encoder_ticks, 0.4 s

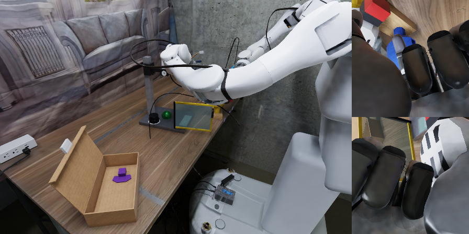R joints 61 -83 -162 -127 -121 -7 -27, 378 -104 125, 78 35 -52, 38 -92 -6, 69, tips -52 -122 237, -52 -209 237, -13 -141 136, 7 -140 130, 21 -146 122. L joints 6 25 51 -78 19 -51 -54, 444 -59 175, -14 3 -99, 35 -93 -8, 44, tips -64 144 220, -63 198 221, -25 149 130, -6 151 126, 10 156 118. Camera 98 807 546, 44 -74 -51, -86 -51 0
2747,1109,206,599,676,1971,1742,69,-52,-122,237,-52,-209,237,-13,-141,136,7,-140,130,21,-146,122,2111,2333,2623,1159,2268,1463,1439,44,-64,144,220,-63,198,221,-25,149,130,-6,151,126,10,156,118

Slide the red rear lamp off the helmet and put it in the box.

2747,1112,208,599,682,1974,1742,62,-52,-122,237,-51,-209,237,-13,-140,136,7,-140,130,21,-146,122,2186,2346,2602,1092,2337,1504,1504,47,-63,144,220,-63,197,221,-25,149,130,-6,151,126,10,156,118
